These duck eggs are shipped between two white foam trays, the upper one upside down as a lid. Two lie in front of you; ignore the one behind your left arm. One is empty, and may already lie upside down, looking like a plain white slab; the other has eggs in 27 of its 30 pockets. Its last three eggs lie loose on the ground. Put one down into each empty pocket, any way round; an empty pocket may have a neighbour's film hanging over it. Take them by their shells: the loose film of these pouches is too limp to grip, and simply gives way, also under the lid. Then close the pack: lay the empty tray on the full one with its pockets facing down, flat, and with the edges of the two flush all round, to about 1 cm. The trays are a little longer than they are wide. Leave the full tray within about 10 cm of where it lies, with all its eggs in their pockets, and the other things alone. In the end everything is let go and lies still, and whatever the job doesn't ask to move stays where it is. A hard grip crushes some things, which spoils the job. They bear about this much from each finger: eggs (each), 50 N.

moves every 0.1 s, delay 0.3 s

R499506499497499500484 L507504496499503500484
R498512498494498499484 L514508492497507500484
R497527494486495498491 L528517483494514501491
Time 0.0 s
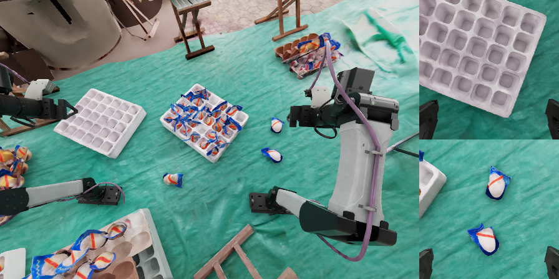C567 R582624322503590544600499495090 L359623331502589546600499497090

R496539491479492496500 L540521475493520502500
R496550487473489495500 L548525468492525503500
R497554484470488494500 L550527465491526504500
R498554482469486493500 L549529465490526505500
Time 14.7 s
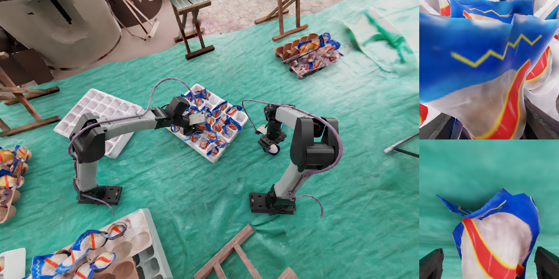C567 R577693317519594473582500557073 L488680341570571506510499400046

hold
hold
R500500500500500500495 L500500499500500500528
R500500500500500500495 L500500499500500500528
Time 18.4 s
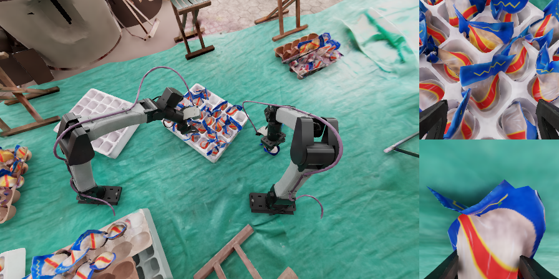C567 R578693316520594472581500558040 L483667340569572503510495401073

hold
L499506500
L500506500
L500505500
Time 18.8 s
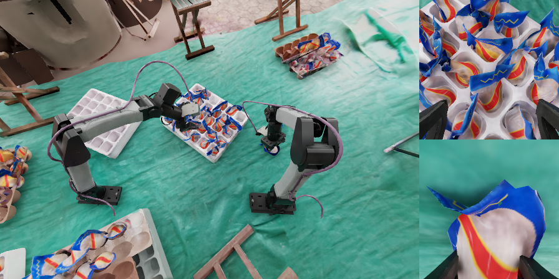C567 R578693316520594472581500558040 L483661341571571507510499400073

L501505500
L501504500
L501504500
L500504500
L500504500
L501504500
L500504500
L500504500
L501504500
L500504500
L500504500
L500503500
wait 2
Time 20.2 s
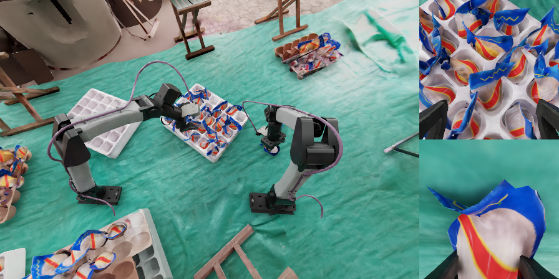C567 R578693316520594472581500558040 L483661341570571506510499401073

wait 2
R500490499 L491501501500498501495
R500481499 L482501502500495502495
R495461504509502500500 L460502505499490506492
R490441511520504501500 L443494507499485508492
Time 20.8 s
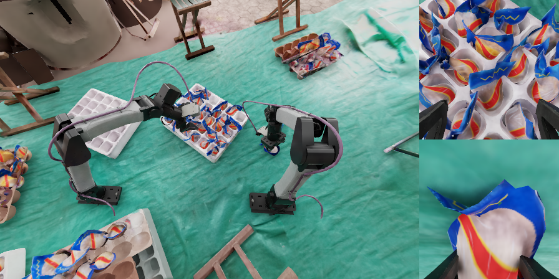C567 R578693316520594472581500558040 L482662341570571506510499401073

R477432529530507502500 L431481510500482508492
R466435539534510504500 L426476511501480509495
R454453549533510507500 L424481509500480510500
R448464558534511510500 L422490506497481512500
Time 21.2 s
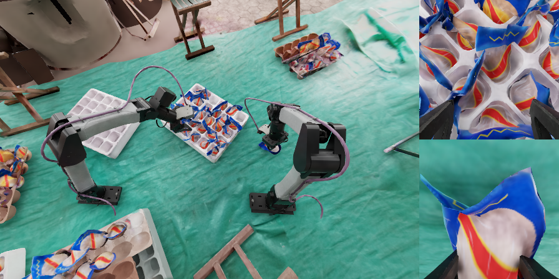C567 R577684317518596480583496555040 L470668342563577509519496402062

R446469566536512514500 L420496503495481513500
R444468573539512517500 L419497502494481514500
R443468577541512520500 L419498500493481514500
R441468580542511522500 L420497499493482513500
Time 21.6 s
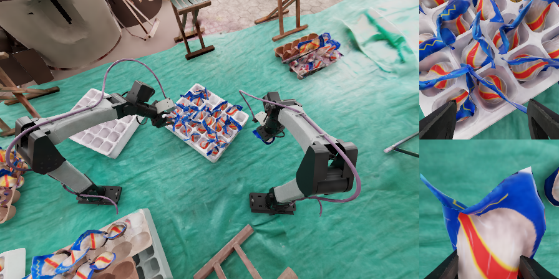C567 R565673327512599505587487547040 L447664348553582521539499408058

R444478575539509523500 L420500497492483513500
R449490568536508523500 L420501495491484513500
R463502554530506520500 L421503494490485513500
R473508544525505517500 L422503494490485513500
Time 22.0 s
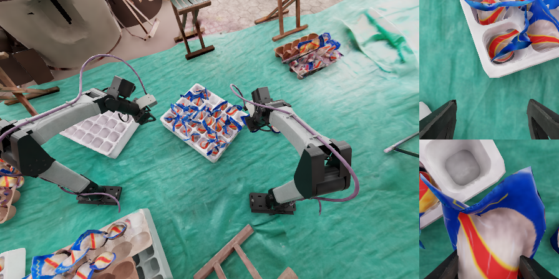C567 R551671341501595530592488536040 L426664352540588525555499417058

R482501536521503512500 L423503494490486512500
R486500530517502509500 L425503496489487511500
R489503524512501506500 L426504498489487511500
R491505518509501505500 L427507499487488510500
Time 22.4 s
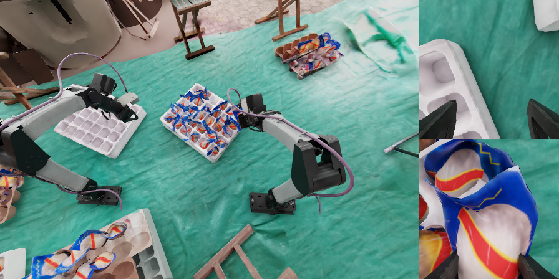C567 R541676353488585552596497528040 L397667354523595523573498432058

R493503513506501503500 L430509496486489510500
R495500510505501502500 L432508495486489509500
R496498508504501502500 L440506494487491508500
R496498507503501502500 L447504493487492506500
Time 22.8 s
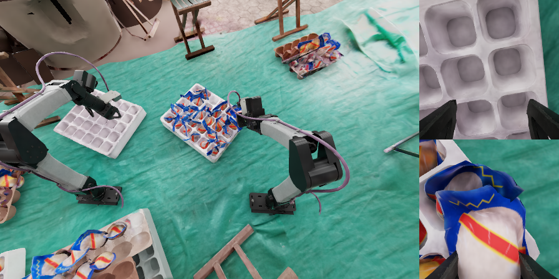C567 R539679357485579559596499527039 L373669357512598517584499446058

R496497507503501502500 L458502492488494505500
R496497507503501502500 L465501490489496504500
R497496507503501501500 L476500488490498503500
R497493506504500501500 L483499488491499502500
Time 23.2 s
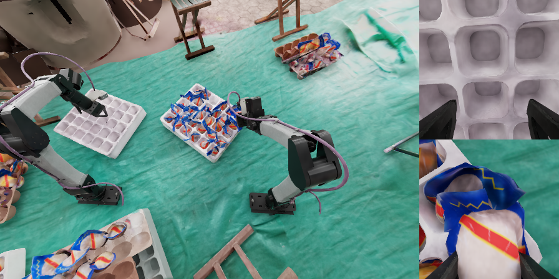C567 R539679358484579560596499527039 L352673360504600509591501458058

R497493506504500501500 L492498489493500502500
R497493506504500500500 L497497489494501501500
R497493505503500500500 L500496489495501501500
R498495504 L501496490495501501500
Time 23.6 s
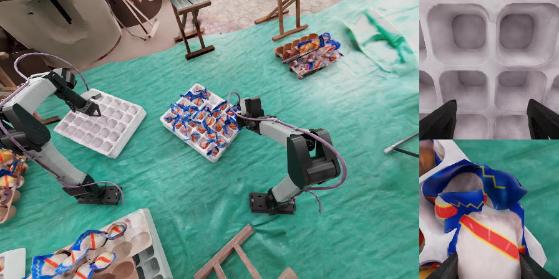C567 R538680358484579559597500526039 L344674360501600504592500462058

R500496503 L500496491496501501500
R501496503 L501496491496501501500
R501496502 L501497493497501500500
R500497502 L501497495
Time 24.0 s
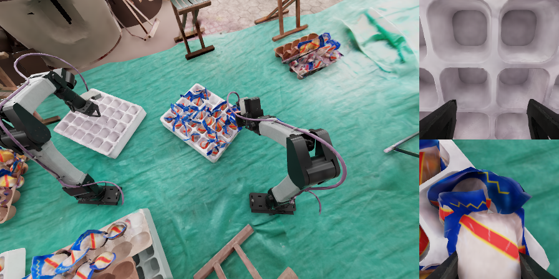C567 R537680359483578561596500526039 L343674359501600502592500462058

R500497502 L501498497
R500497502
R499497502
R499497502
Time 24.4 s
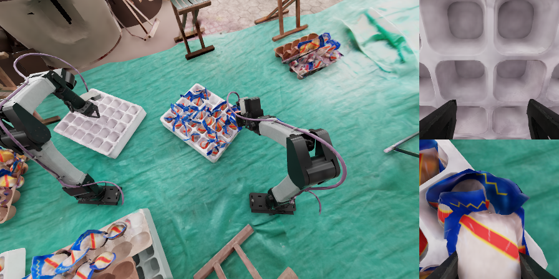C567 R538679359484578561597500526039 L343673357501600499592499461058

R500497502
R499497501
R500498501
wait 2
R499499500503500501500
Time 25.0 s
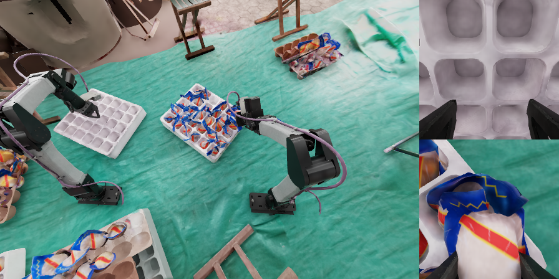C567 R538679359484577561597500526039 L343673357501600499592499461058

R499498501506500502500
R498498501512500503500
R497500498517500505500
R497497498522501506500
R496489504528502507500
R496489504526501507500
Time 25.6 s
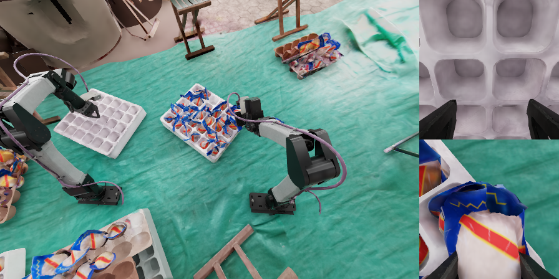C567 R537679360482573566597500526039 L343673357501600499592499461058

R496489504523501507500
R498491505519501506500 L500498500
R499492504515501505500 L500498500
R499494502510501503500
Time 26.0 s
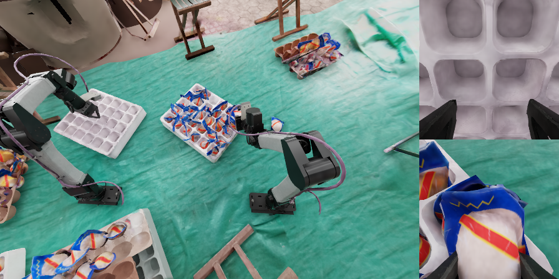C567 R537679360480556580597499525039 L343674357501600499592499461058

R500496500506501502500
R500500497503501501500
R501505495
R501507494
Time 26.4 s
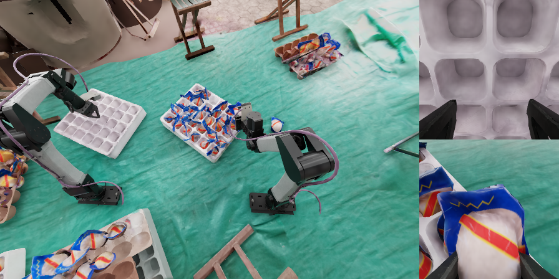C567 R536676362478544587597500524039 L343673357501600500592499461058

R502508495
R501506497
R501503498
hold
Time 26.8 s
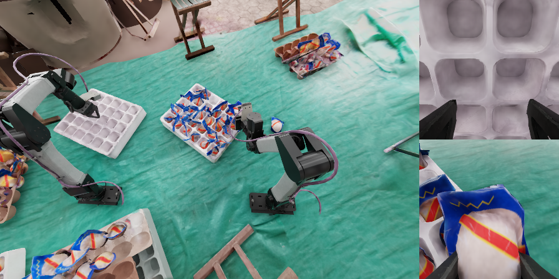C567 R536676362478542588597500524039 L343673357501600500592499461058

hold
hold
hold
R500500500500500500535
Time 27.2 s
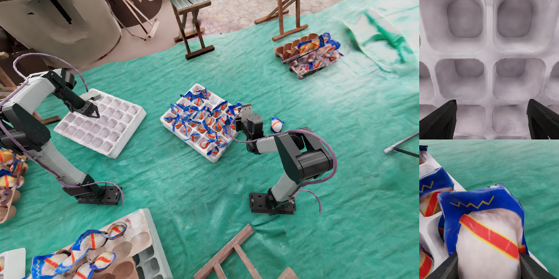C567 R536677361479542588597500523039 L343673357501600500592499461058

R500500500500499500535
R500501500499499500521
R500502499
R500503499
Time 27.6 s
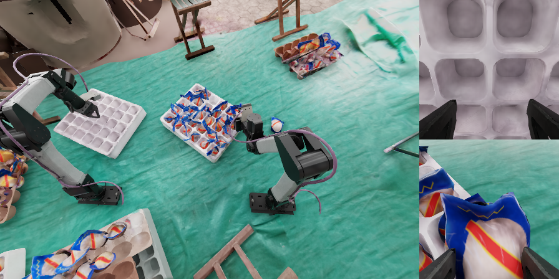C567 R536677361479542588597500523062 L343673357501600500592499461058

R500502499
R501494499
R500486499
R506474499492503496500
R511462501486505494500
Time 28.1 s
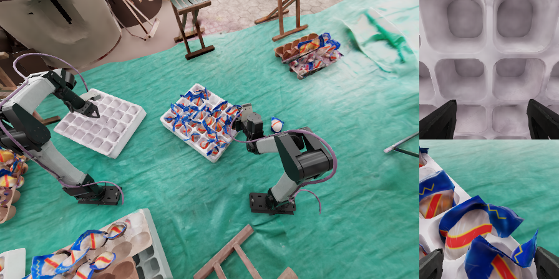C567 R536677361479542588597500523073 L343673357501600500592499461058

R524466500479507491500
R537481493472509489500
R549509483464510488500
R552524475459509488500
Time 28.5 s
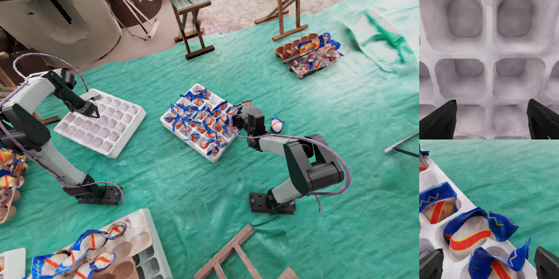C567 R537668362480547586597500523073 L343673357501600499592499461058

R550526473459507489500
R548526473460506491500
R545528472460504493500
R544528470459504495500
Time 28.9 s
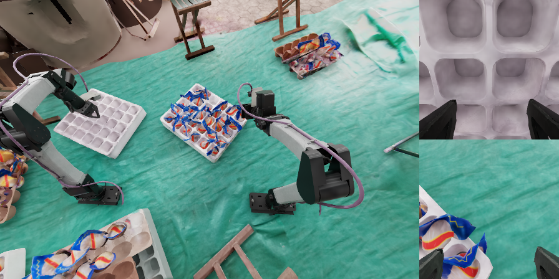C567 R550663363494569572599497512073 L343673357501600499592499461058

R542523470460503497500
R541520470461503499500
R539518468462502501500
R536516467462502503500
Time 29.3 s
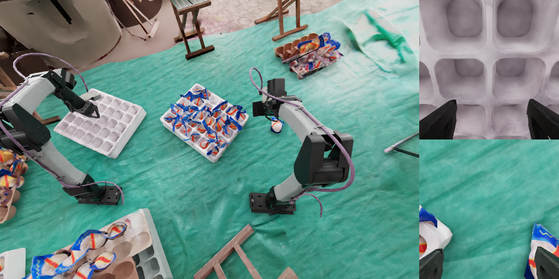C567 R566668361504589545600493504073 L343673357501600499592499461058

R531513468465501504500
R525510468468501505500
R518507468472500505500
R514504470475500506500
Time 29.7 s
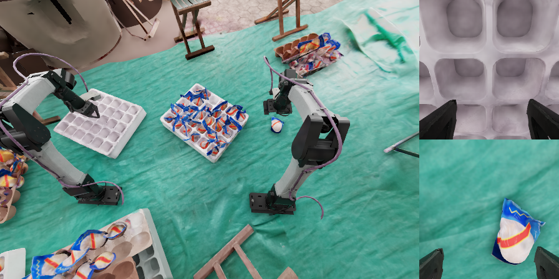C567 R579672359506598519600493500073 L343673357501600499592499461058

R509502473479499505500
R506501477483499505500
R501500479487498504500
R498499482490498503500
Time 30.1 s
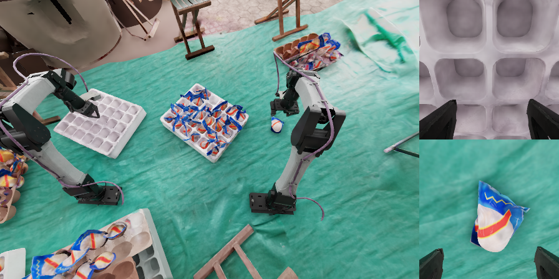C567 R588676356503600495600496496073 L343673357501600499592499461058

R497498485492498503500
R497499487493498503500
R497499489494498502500
R498499489494498502500
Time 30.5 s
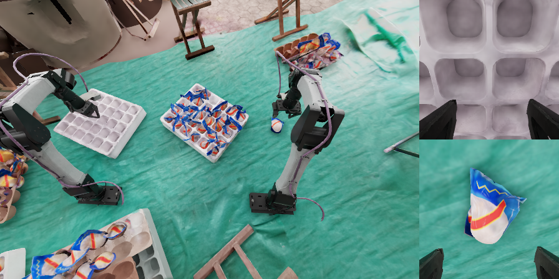C567 R590676353502599488600498496073 L343673357501600499592499461058

R498499491495498502500
R499500493496499502500
R499500495497499501500
R500500497
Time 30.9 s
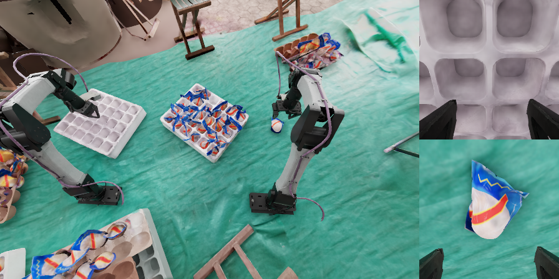C567 R590676352501599485600499497073 L343673357501600499592499461058

hold
hold
hold
hold
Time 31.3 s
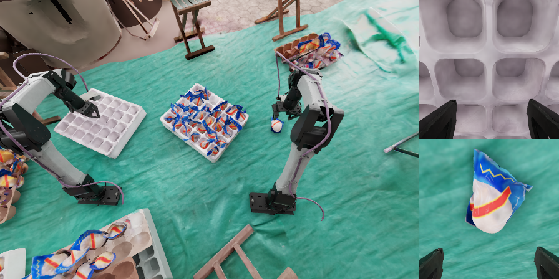C567 R589676350500598482600500498073 L343673357501600499592499461058

R500508501501502500500
R500516500
R501530498501505500500
R501541496500507500500
R501540499502508499500
R502536503503508499500
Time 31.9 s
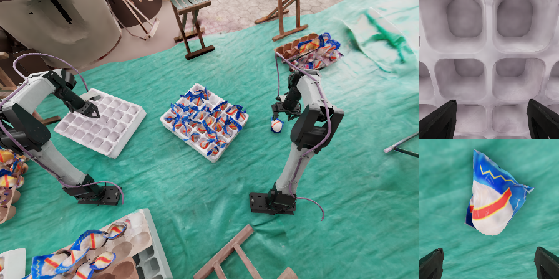C567 R589678350499598481600500498073 L343673357501600499592499461058

R501528505504507499500
R501522504503506499500
R501514503502505499500
R500509501502504500500
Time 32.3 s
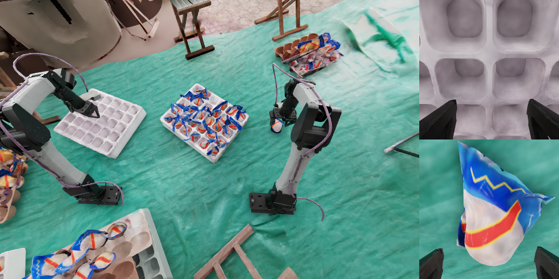C567 R589688348499598480600500494073 L343673357501600499592499461058

R500507500501503500500
R500506498500503500500
R500504498
R499504498
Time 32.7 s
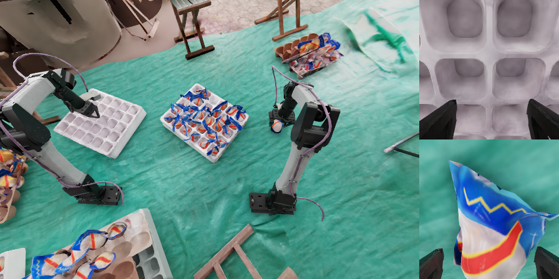C567 R590692349499598482600500492073 L343673357501600499592499461058

R499504498
R500503498
hold
hold
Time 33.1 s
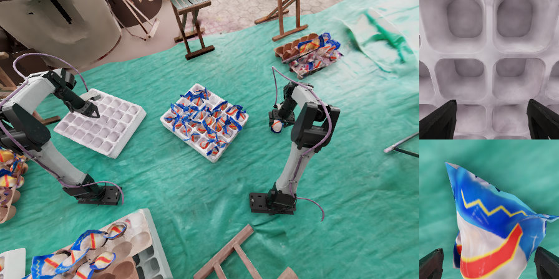C567 R590692349498598482600500490073 L343673357501600499592499461058

hold
hold
R499500500500500500495
R499500500500500500495
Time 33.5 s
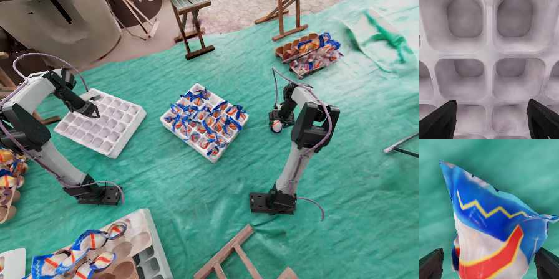C567 R590693348498598482599500489073 L343673357501600499592499461058

R500500500500500500489
R500499500500500500489
R500499500500500500489
R500499500500500500489
R499499500500500500489
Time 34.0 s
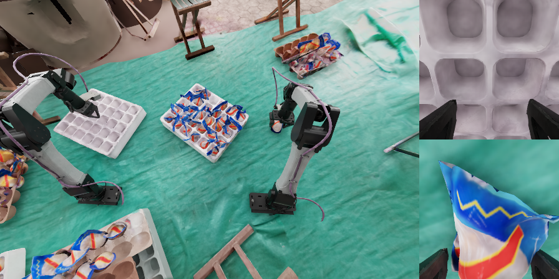C567 R590693348498598482599500489063 L343673357501600499592499461058

R500499500500500500489
R500499500500500500489
R500499500500500500489
R500499500500500500489
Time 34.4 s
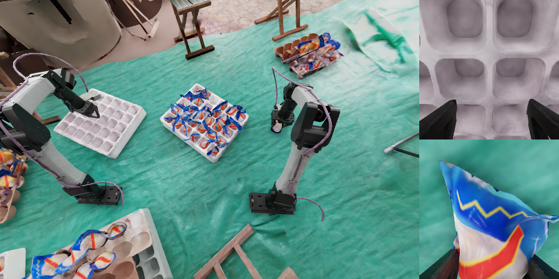C567 R590693348498598482599500489047 L343673357501600499592499461058

R500500500500500500495
R500499500500500500495
R500499500500500500495
R499499500500500500505
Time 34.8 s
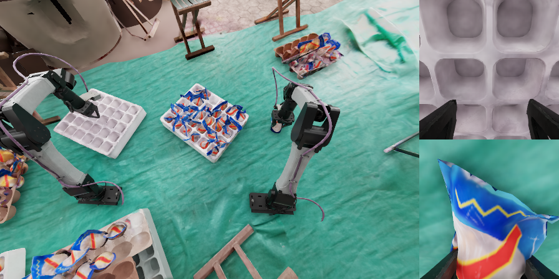C567 R590693348498598482599500488044 L343673357501600499592499461058

R500500500
hold
R500491500 L500507501
R499483500 L500515501
R495463502505497498500 L500526501
R491445506510495495500 L501537499
R478434514517493492500 L501539499
R464429520521491490500 L501537501
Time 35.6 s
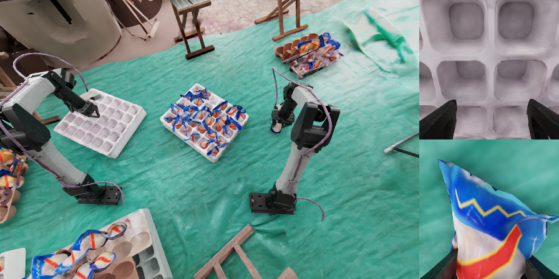C567 R590693348498598481599500488044 L343673358501600500592500461058

R450443523521491491500 L501532503
R445459526521493492500 L501529501
R445472529521495493500 L501523499
R445476532523497493500 L501519497
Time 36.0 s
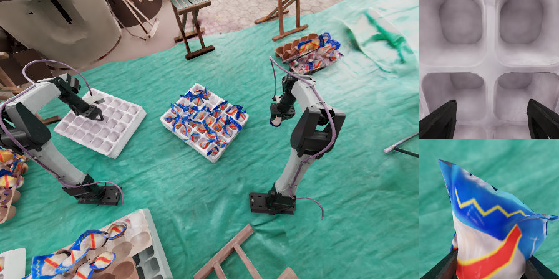C567 R581675352504600496600496495044 L343681357500600501592500461058

R444475536526498495500 L502517496497500500500
R443472540529498496500 L502517495496500500500
R442471542530498499500 L502515495496500500500
R442471543531499500500 L501509497
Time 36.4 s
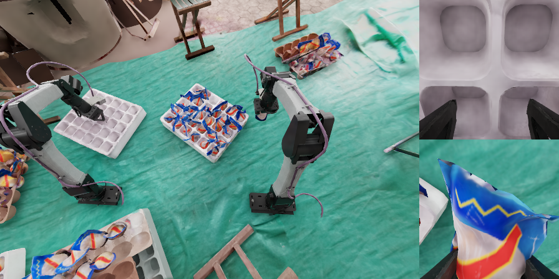C567 R561670357509599510599491505044 L343683359500600503592501461058

R440473544531499502500 L501503499
R439474544531499503500
R438478545531499505500
R437483547530499507500
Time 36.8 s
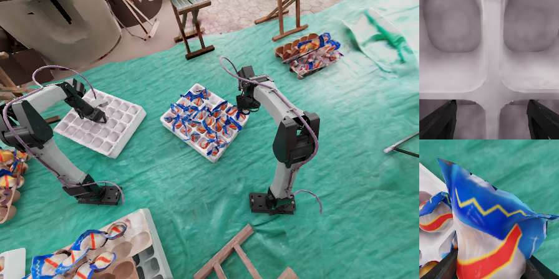C567 R541667365508595531599488509044 L343688357500600499592499461058

R437492547529499508500
R437497547528499509500
R445501543528499511500
R452505540527499512500
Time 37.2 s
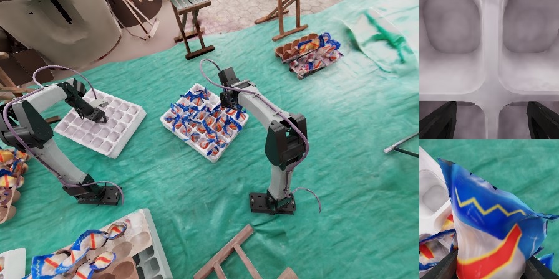C567 R521665373502586551599490512044 L343688357500600499592500461058

R468506533524501511500
R479507528521501509500
R487503522517502507500
R491499519514502506500
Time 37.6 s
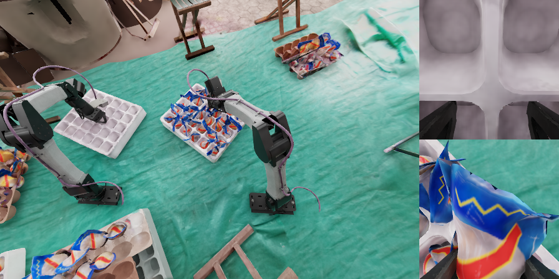C567 R505673380494577564599495515044 L343688357500600499592500461058

R493500516511502504500
R494502513509502503500
R495500510508502503500
R496498509507501502500
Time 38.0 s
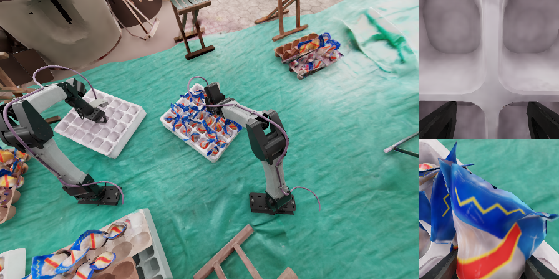C567 R503678383490571570599499515044 L343688357500600499592500461058

R496497507506501502500
R496497507505501502500
R496497507505501502500
R496497507505501502500
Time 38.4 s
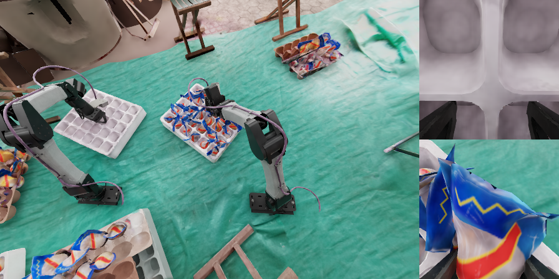C567 R502679385490568573599499514044 L343688357500600499592500461058

R496496506505501501500
R496495504504500501500
R497495503503500501500
R498495502
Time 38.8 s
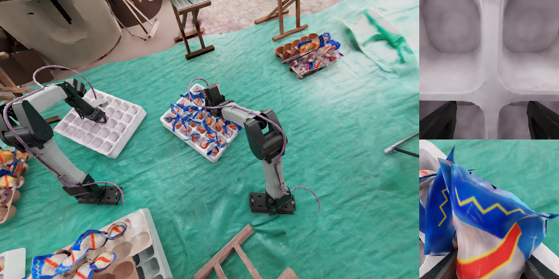C567 R502679386490567574599500514044 L343688357500600499592500461058

R499495502
R499496501
R500497501
R500498501
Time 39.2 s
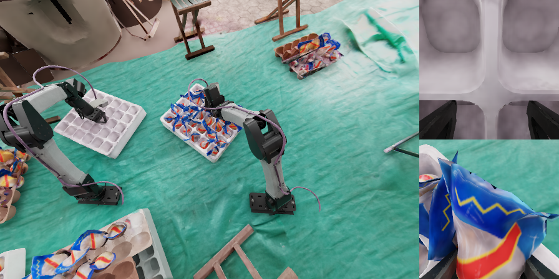C567 R501679387489565575599500514044 L343688357500600499592500461058

R500498501
R500498501
R500498501
R500498501
R500498501
R500498501
R500498501
R500498501
R500498501
R500498501
R500498501
R500498501500500500530 L500499500500500500492
R500498501500500500530 L500499500500500500492
R500499500500500500519 L500499500500500500484
R501501499 L500499500500500500484
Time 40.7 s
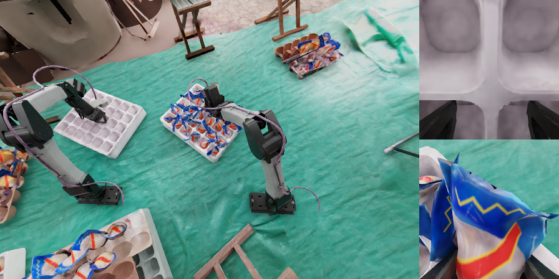C567 R501679387489565575599500514049 L343688357500600499592500461056

R501502498 L500499500500500500484
R501502498 L500499501501500500484
R501502498 L499499501501500500484
R501502498 L499499501501500500484
